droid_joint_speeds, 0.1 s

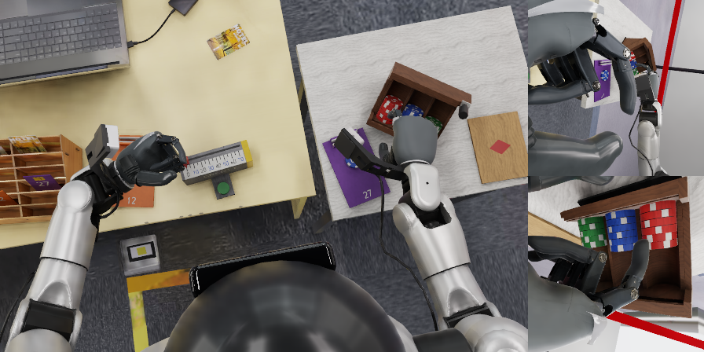R joints 2 -15 8 -90 63 -1 21, 385 -331 92, 38 0 -93, 85 -39 35, 51, tips 47 99 116, 43 154 125, 16 103 60, 2 115 66, -20 114 63. L joints -29 11 -31 -62 26 -54 -16, 355 81 287, -64 -72 27, -74 67 3, 22, tips 57 -119 103, 45 -146 109, 21 -111 51, 1 -118 56, -19 -119 55. Camera 153 -28 1260, 16 -3 -99, -19 -98 0

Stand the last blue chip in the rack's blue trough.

[-0.07, -0.10, 0.33, -0.20, -0.21, 1.18, -0.01, 0.42, 0.000, 0.000, 0.000, 0.000, 0.000, 0.000, 0.000, 0.000, 0.000, 0.000, 0.000, 0.000, 0.000, 0.000, 0.000, 0.00, 0.00, 0.00, 0.00, 0.00, 0.00, 0.00, 0.72, 0.000, 0.000, 0.000, 0.000, 0.000, 0.000, 0.000, 0.000, 0.000, 0.000, 0.000, 0.000, 0.000, 0.000, 0.000]
